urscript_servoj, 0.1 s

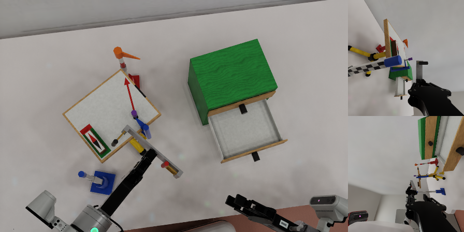R joints -10 105 17 32 19 103 -83, 162 -115 199, 63 75 21, 4 24 -97, 37. L joints 8 -84 146 112 -43 13 -58, 284 37 245, 64 -73 -24, -1 -33 95, 12. Camera 171 13 935, 25 -6 -97, -23 -97 0
servoj([-0.1781, 1.8251, 0.2910, 0.5561, 0.3231, 1.7946, -1.4470]) # right
rq_move(104) # right
servoj([0.1466, -1.4630, 2.5489, 1.9570, -0.7430, 0.2290, -1.0200]) # left
rq_move(206) # left

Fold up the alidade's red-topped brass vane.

servoj([-0.1830, 1.8708, 0.2874, 0.6067, 0.3371, 1.7353, -1.4372]) # right
rq_move(97) # right
servoj([0.1632, -1.4720, 2.5472, 1.9542, -0.7455, 0.2366, -1.0142]) # left
rq_move(255) # left
